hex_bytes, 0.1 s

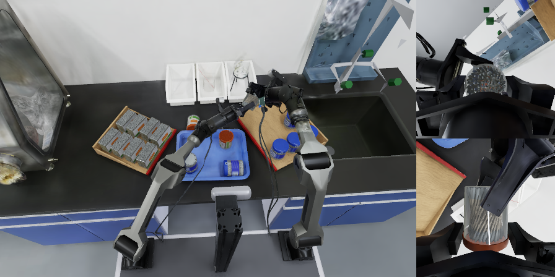R 193 786 739, -38 68 63, -79 -59 15, 65. L 165 815 711, 87 -23 42, -12 74 66, 60. Camera 1032, -1 83 55, 100 1 0

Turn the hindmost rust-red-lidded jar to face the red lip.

7FB8047FE8008008000137FF7F080480A801802840
